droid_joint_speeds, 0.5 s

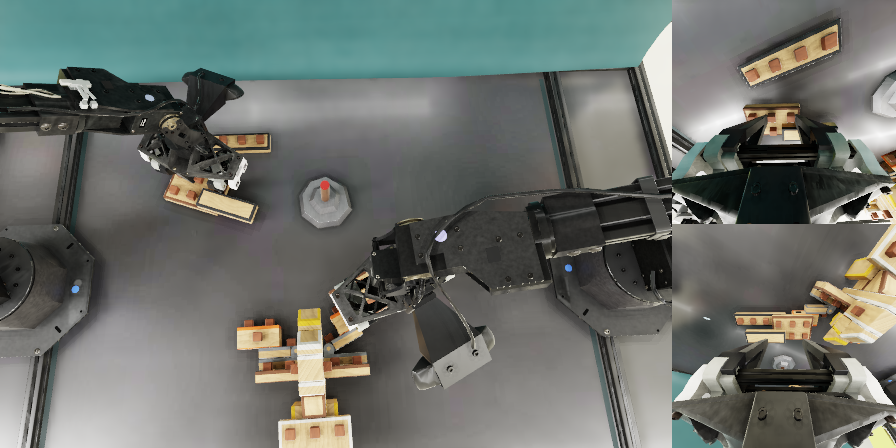R joints 5 8 11 1 72 -113, -36 -84 129, -1 -1 -100, -46 89 -1, 60. L joints 32 8 33 0 50 -37, 172 191 29, -1 2 -100, -35 -94 -1, 45. Camera -120 -7 704, 29 -2 -96, -3 -100 1

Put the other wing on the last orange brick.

[0.00, 0.00, 0.00, 0.00, 0.00, 0.00, 0.00, -0.02, -0.07, -0.09, 0.03, 0.18, 0.13, 1.00]
